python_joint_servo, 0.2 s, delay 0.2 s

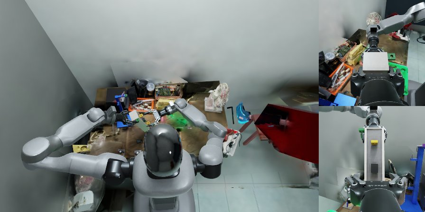R joints -23 68 -33 62 45 14 -75, 406 108 242, -34 94 -7, 94 34 0, 92. L joints 87 20 -29 -120 -73 9 32, 388 156 334, 25 -71 -66, -94 -34 0, 65. Camera -193 9 1502, 49 -1 -87, -6 -100 -2
right.servo_j([-0.403, 1.184, -0.580, 1.086, 0.777, 0.242, -1.314])
right.gripper.move(0.092)
left.servo_j([1.517, 0.343, -0.499, -2.101, -1.275, 0.149, 0.552])
left.gripper.move(0.065)

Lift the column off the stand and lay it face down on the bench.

right.servo_j([-0.380, 1.187, -0.651, 1.098, 0.810, 0.255, -1.267])
left.gripper.move(0.024)
